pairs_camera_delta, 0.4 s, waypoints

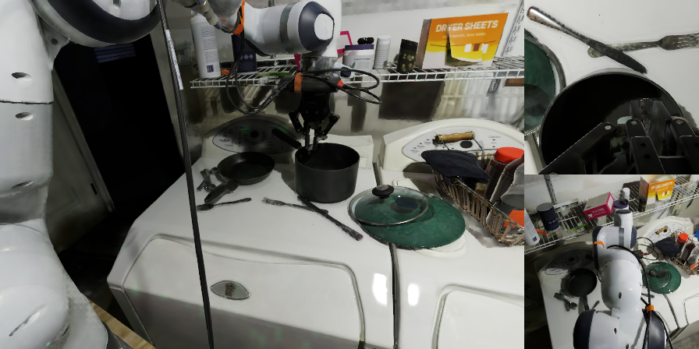R 133 -81 699, -2 93 38, -88 -19 43, 15. Camera 460, -6 -86 -50

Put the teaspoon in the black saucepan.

position x=+28 y=+24 z=+10 rotation rx=+0.2 ry=+0.2 rz=-0.1 grip=-15
